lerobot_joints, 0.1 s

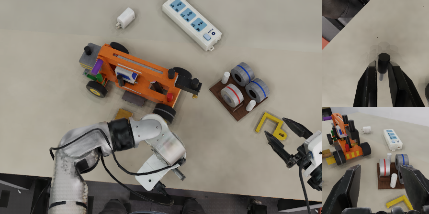R joints -4 -57 -17 0 48 17 55, 305 -216 161, 68 71 -20, 72 -69 0, 46. L joints -77 26 -71 10 31 -58 -71, 228 -8 33, 4 -10 -99, 62 78 -5, 12. Camera 60 -6 935, 32 5 -95, 15 -99 0
{"right_j1.pos": -3.6, "right_j2.pos": -56.8, "right_j3.pos": -16.5, "right_j4.pos": -0.2, "right_j5.pos": 48.4, "right_j6.pos": 16.8, "right_j7.pos": 55.1, "right_grip.pos": 56, "left_j1.pos": -76.9, "left_j2.pos": 26.1, "left_j3.pos": -71.4, "left_j4.pos": 9.9, "left_j5.pos": 30.9, "left_j6.pos": -58.2, "left_j7.pos": -70.8, "left_grip.pos": 15}

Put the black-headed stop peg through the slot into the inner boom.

{"right_j1.pos": -3.6, "right_j2.pos": -56.8, "right_j3.pos": -16.5, "right_j4.pos": -0.2, "right_j5.pos": 48.4, "right_j6.pos": 16.8, "right_j7.pos": 55.1, "right_grip.pos": 57, "left_j1.pos": -76.3, "left_j2.pos": 33.4, "left_j3.pos": -65.5, "left_j4.pos": 3.4, "left_j5.pos": 19.1, "left_j6.pos": -51.2, "left_j7.pos": -71.4, "left_grip.pos": 0}
